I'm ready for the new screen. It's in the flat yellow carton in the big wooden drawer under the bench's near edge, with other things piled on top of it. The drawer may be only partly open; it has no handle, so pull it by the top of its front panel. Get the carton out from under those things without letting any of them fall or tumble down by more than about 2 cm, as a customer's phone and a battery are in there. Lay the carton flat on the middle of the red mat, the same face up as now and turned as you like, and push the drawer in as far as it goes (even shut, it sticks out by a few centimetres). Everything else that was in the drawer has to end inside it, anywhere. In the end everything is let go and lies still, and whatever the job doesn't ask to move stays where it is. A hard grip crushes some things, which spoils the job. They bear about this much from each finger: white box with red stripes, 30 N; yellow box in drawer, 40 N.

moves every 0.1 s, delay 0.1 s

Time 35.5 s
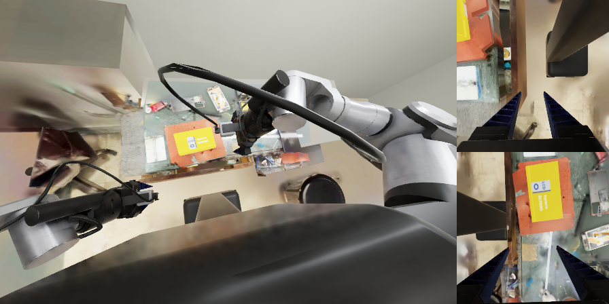C574 R526628292467594494482501598103e607551275 L446652238539591513517506402050e386538201

hold
hold
hold
hold
hold
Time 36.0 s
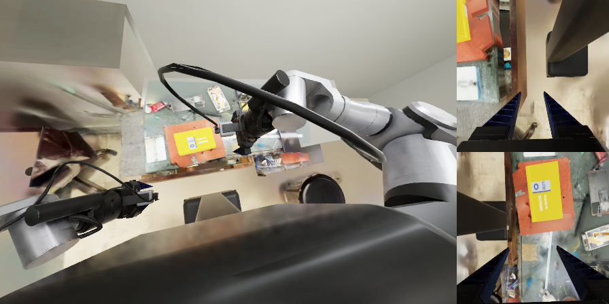C574 R526628292467594494482501598103e607551275 L446652238539591513517507402050e386538201

hold
hold
hold
hold
hold
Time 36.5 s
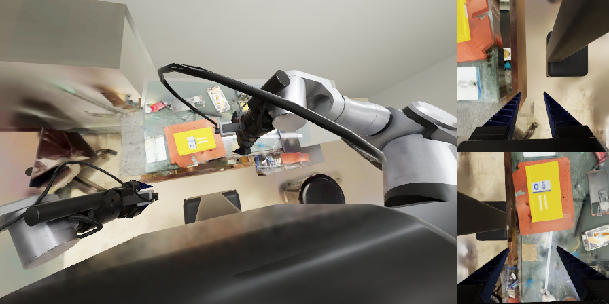C574 R526628292467594494482501598103e607551275 L446652238539591513517507402050e386538201

hold
hold
hold
hold
hold
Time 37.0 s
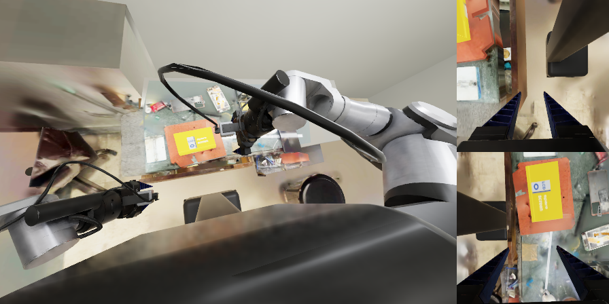C574 R526628292467594494482501598103e607551275 L446652238539591513517507402050e386538201

done
